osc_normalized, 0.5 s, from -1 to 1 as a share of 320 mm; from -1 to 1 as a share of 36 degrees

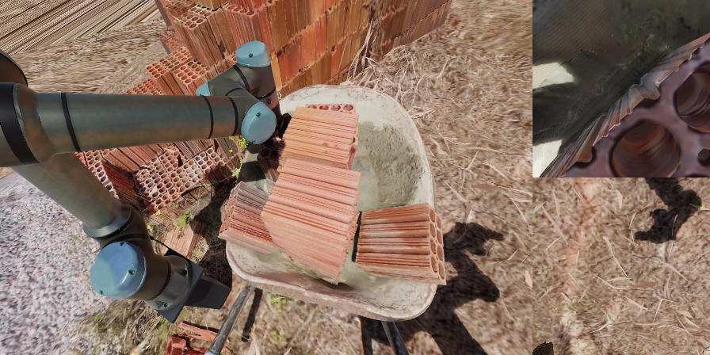R 383 -558 806, 49 2 -87, -1 100 1, 88. L 542 360 499, 4 0 -100, 79 -61 3, 32. Camera 119 46 1041, 41 42 -81, 45 -87 -22

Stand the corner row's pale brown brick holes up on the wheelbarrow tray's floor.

[0.000, 0.000, 0.000, 0.000, 0.000, 0.000, -1.00, 0.002, -0.002, -0.002, 0.000, 0.000, 0.000, 0.03]
